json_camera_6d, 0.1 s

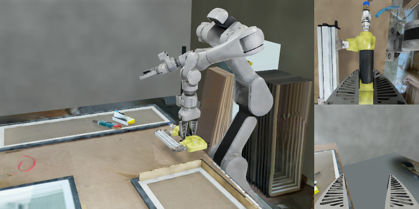R -94 -196 2342, -92 31 26, 14 -34 93, 119. L 152 164 1754, 1 90 44, 89 -20 40, 40. Camera 828, 0 -94 -34
{"right": {"position": [-0.094, -0.196, 2.342], "rotation": [-0.375, -0.888, -0.265, 0.144, -0.338, 0.930], "gripper": 0.119}, "left": {"position": [0.152, 0.164, 1.754], "rotation": [-0.452, -0.387, 0.804, 0.892, -0.203, 0.403], "gripper": 0.040}}

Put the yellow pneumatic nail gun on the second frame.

{"right": {"position": [-0.094, -0.195, 2.342], "rotation": [-0.376, -0.888, -0.266, 0.143, -0.339, 0.930], "gripper": 0.119}, "left": {"position": [0.146, 0.129, 1.739], "rotation": [-0.450, -0.389, 0.804, 0.893, -0.189, 0.408], "gripper": 0.000}}
